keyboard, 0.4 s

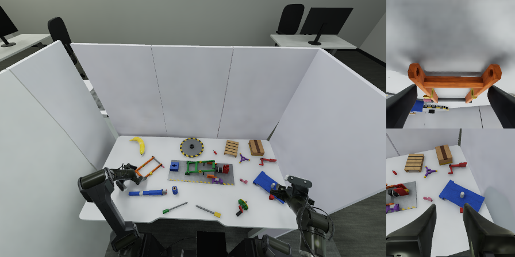R 387 666 270, 19 67 71, 96 2 -27, 36. L -341 917 468, 43 78 46, -73 0 68, 99. Camera 944, 0 73 68, 100 0 0

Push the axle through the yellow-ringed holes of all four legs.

R> x1 L> d4 f6 w4
